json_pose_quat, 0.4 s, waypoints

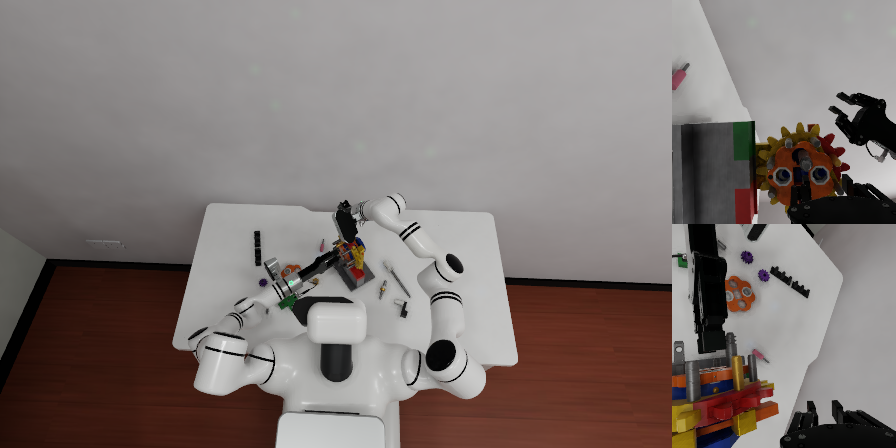R 533 8 241, 42 40 -82, 73 39 56, 23. L 402 26 192, 59 -81 -1, 0 0 100, 42. Camera -157 -18 1373, 50 3 -87, 4 -100 -2
{"right": {"position": [0.533, 0.008, 0.241], "rotation": [0.086, 0.467, 0.831, 0.291], "gripper": 0.023}, "left": {"position": [0.402, 0.026, 0.192], "rotation": [0.670, 0.674, 0.220, 0.219], "gripper": 0.042}}

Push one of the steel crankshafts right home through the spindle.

{"right": {"rotation": [0.087, 0.466, 0.831, 0.290]}, "left": {"position": [0.391, 0.042, 0.193], "rotation": [0.671, 0.674, 0.221, 0.219]}}
